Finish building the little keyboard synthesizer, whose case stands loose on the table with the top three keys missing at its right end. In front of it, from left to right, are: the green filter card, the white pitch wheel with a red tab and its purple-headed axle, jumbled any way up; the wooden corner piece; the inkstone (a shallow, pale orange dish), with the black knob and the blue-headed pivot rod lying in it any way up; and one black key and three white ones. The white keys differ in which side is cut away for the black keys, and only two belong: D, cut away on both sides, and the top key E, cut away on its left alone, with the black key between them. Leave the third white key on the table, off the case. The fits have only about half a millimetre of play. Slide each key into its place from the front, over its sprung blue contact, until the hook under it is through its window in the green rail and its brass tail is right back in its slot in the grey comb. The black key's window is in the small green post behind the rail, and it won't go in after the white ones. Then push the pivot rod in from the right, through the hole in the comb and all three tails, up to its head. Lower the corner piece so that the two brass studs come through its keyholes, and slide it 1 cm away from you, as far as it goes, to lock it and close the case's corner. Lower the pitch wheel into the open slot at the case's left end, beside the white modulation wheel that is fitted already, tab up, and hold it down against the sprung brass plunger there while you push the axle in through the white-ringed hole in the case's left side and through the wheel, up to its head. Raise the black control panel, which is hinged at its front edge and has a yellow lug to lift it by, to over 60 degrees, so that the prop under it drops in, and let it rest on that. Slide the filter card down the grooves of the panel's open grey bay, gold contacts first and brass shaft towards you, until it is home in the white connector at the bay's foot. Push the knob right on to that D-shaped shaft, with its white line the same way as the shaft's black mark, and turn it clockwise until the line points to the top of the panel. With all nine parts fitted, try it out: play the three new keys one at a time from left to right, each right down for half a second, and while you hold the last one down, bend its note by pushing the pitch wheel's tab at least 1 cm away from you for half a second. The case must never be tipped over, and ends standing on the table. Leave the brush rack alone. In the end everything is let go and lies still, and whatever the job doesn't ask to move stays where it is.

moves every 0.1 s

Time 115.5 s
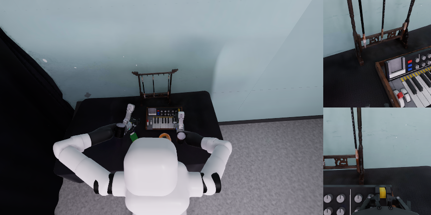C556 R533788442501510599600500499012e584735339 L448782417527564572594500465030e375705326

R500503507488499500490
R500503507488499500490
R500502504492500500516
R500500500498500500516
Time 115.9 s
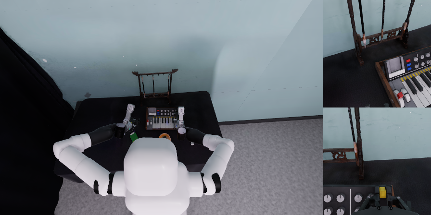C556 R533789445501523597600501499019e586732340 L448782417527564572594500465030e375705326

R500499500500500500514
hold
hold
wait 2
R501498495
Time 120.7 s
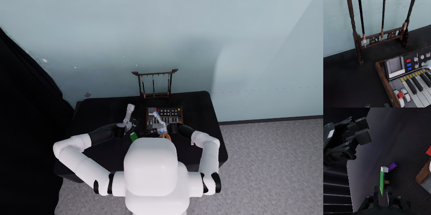C556 R456800395406535502532584544017e568738346 L448782417527564572594500465030e375705326

R493504496498497502500
R494504496498497501500
R494504496498498501500
R495503497498498501500
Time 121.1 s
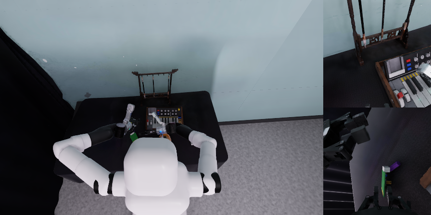C556 R454802394406533498529585543017e564739347 L448782417527564572594500465030e375705326

R497502497
hold
hold
hold
R493505500499501501500
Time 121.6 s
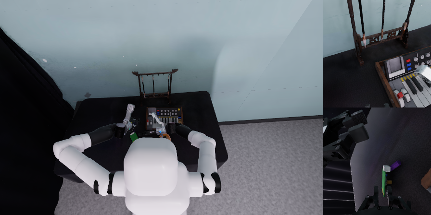C556 R453802394405532497528586543017e562739347 L448782417527564572594500465030e375705326

R487509501497501502500
R489507500
R491505500
R491505500
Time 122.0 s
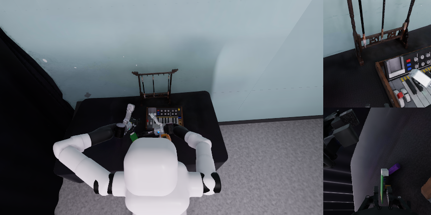C556 R449805394405531497527587540017e556741347 L448782417527564572594500465030e375705326

R490504499499501500500
R494503499
R495502500
R494501501
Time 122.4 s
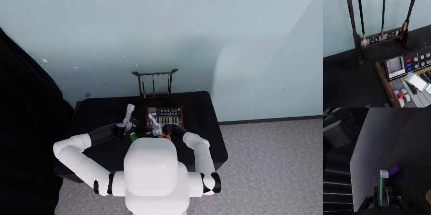C556 R447807394405531497528588539017e553742346 L448782417527564572594500465030e375705326

R492501501
R492502501
R494501500
R498501500
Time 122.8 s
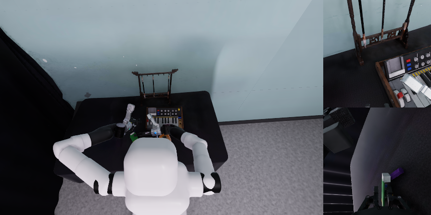C556 R444807394405531497527588540017e551742346 L448782417527564572594500465030e375705326

hold
hold
hold
R500501500500500500483
R500501500500500500483
